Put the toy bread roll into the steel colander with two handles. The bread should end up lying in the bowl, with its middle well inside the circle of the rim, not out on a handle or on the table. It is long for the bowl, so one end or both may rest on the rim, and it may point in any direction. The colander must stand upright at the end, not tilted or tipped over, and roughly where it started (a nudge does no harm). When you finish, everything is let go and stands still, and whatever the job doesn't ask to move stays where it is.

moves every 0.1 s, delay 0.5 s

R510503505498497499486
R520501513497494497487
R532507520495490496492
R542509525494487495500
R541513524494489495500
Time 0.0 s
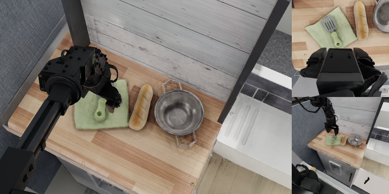C567 R480667321505600500413504548056

R536516521495490495500
R524515515497492496500
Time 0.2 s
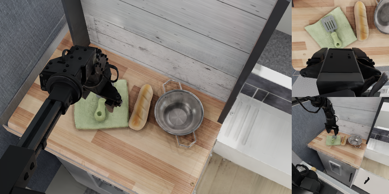C567 R481668322505600498411505546047

R514513510499494497500
R507505506500496498500
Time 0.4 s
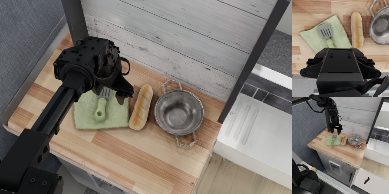C567 R487670326508600495408509538043

R504498505
R503494505502498498500
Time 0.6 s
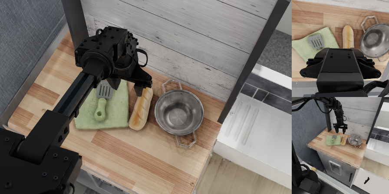C567 R495673330511599492406513531043

R503495504502498498500
R503495504
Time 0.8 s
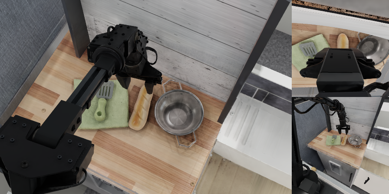C567 R498677332513599489405515527043

R503495504
R502495503
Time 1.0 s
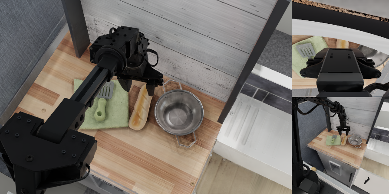C567 R499679332513598487404516525043

R501497502
hold
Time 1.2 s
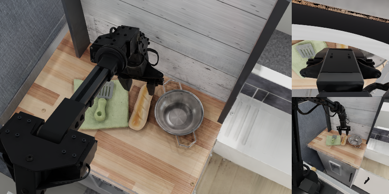C567 R499679332513598488404516525043

hold
R501507498500501500500
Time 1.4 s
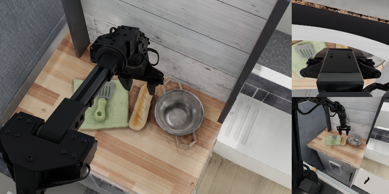C567 R499678332514598488404516524043

R501515496
R501512496
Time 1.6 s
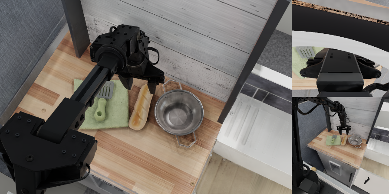C567 R499678333514598489404517524043

R501513496
R500515496
R500512496
R500511495
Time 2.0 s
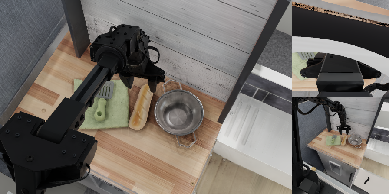C567 R500678334515598491404517524043

R500511496
R500509496
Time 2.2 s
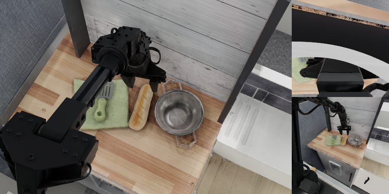C567 R500679334516598492404517524043

R500509496
R500508497
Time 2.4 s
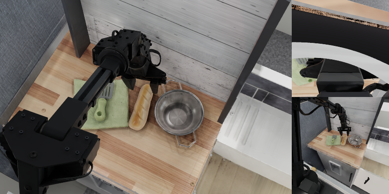C567 R500682334516598492404517524043

R500504495499500500492
R500499494500499500492
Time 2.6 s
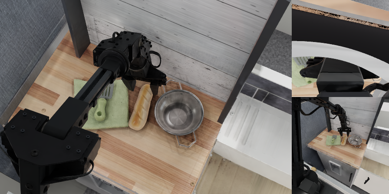C567 R501683334516598493404517523043

R500499495500500500460
R500500496499500500464
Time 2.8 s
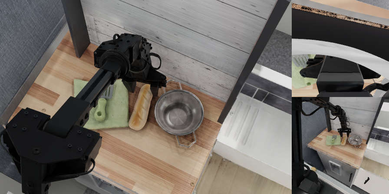C567 R501684334516598492404517523043

R499500497499500500476
R499500498500500500477
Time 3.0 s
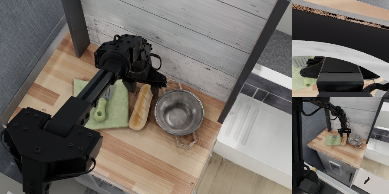C567 R501685334516598492404517523040

R499500498500500501477
R498500498500501501477
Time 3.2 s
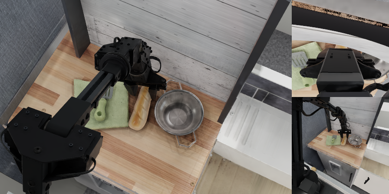C567 R501686333516598491404517523031

hold
hold
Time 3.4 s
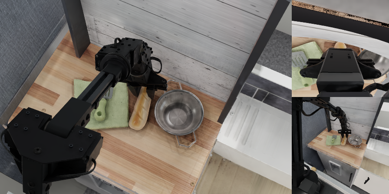C567 R501686332516598491404517523024

hold
hold
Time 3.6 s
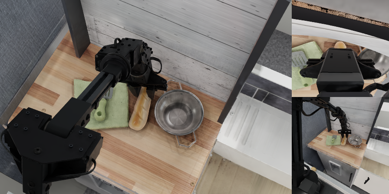C567 R501686332516598491404517523024

R497488503
R493477506500499501490
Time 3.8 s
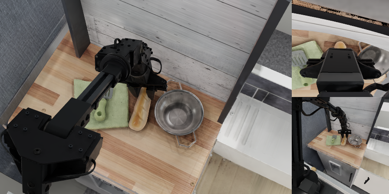C567 R501686332516598491404517522024

R501462504
R510452501502498500490
